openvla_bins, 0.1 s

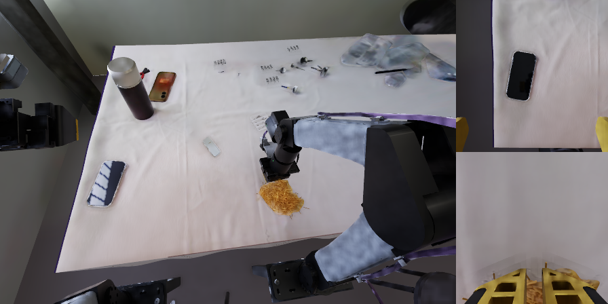R 145 85 623, -5 56 83, 97 -16 17, 7. L -318 -29 313, -11 7 99, 99 -9 11, 93. Camera 584, 6 -51 -86

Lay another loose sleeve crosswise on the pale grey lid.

128 128 128 128 128 128 19 128 128 128 128 128 128 255
